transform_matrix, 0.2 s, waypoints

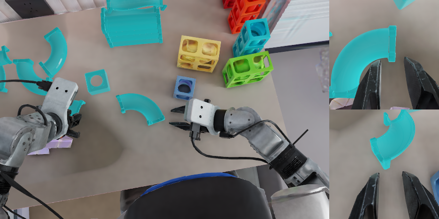R 210 -23 20, 32 82 -48, 93 -36 -1, 24. L 257 207 37, 30 -17 -94, -50 -87 0, 23. Camera 99 22 709, 19 -4 -98, -20 -98 0
right matrix: 0.181 0.931 0.316 0.210 0.442 -0.364 0.820 -0.023 0.879 -0.009 -0.477 0.020; gripper: 0.024
left matrix: 0.813 -0.501 0.298 0.257 -0.470 -0.866 -0.175 0.207 0.345 0.002 -0.939 0.037; gripper: 0.023

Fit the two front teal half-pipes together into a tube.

right matrix: 0.176 0.934 0.310 0.208 0.439 -0.356 0.825 -0.015 0.881 -0.009 -0.472 0.016; gripper: 0.023
left matrix: 0.812 -0.503 0.296 0.257 -0.472 -0.864 -0.175 0.208 0.344 0.003 -0.939 0.033
